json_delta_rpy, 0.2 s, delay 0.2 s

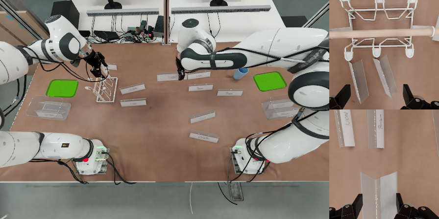R 461 -74 216, -2 2 -100, -100 -7 2, 60. L 474 414 242, 0 -17 -99, 100 -3 0, 89. Camera -53 22 936, 35 1 -94, -1 -100 -1

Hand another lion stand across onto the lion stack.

{"right": {"position": {"x": -0.6, "y": 3.9, "z": 0.2}, "grip": 0.23}, "left": {"position": {"x": 0.8, "y": -29.1, "z": 3.0}, "rotation": {"roll": 0.1, "pitch": 0.2, "yaw": 0.4}}}
